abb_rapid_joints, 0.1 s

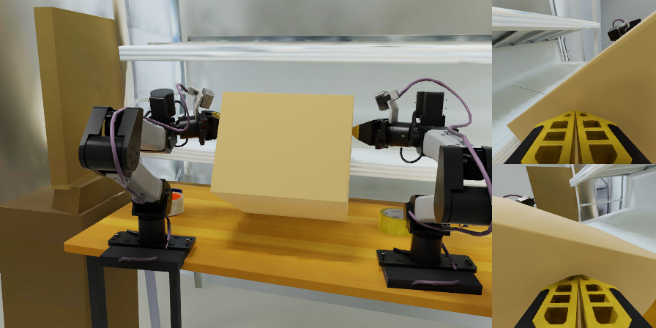R joints 0 21 22 -4 -65 1, 163 -160 277, 43 90 -3, 90 -43 -7, 0. L joints 0 34 15 32 68 1, 186 157 284, 37 -93 8, -90 -38 -22, 0. Camera -970 -60 461, 96 15 -24, 15 -99 1
T_ROB_R: MoveAbsJ [-0.2,21.2,21.6,-4.0,-64.8,0.9], vmax, fine, tool0;
T_ROB_R: g_MoveTo 0.0;
T_ROB_L: MoveAbsJ [0.3,34.4,15.1,32.2,68.0,0.9], vmax, fine, tool0;
T_ROB_L: g_MoveTo 0.0;

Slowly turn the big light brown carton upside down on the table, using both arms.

T_ROB_R: MoveAbsJ [1.7,20.7,22.1,-3.0,-67.8,0.3], vmax, fine, tool0;
T_ROB_L: MoveAbsJ [-1.7,34.0,16.6,31.6,72.5,0.3], vmax, fine, tool0;
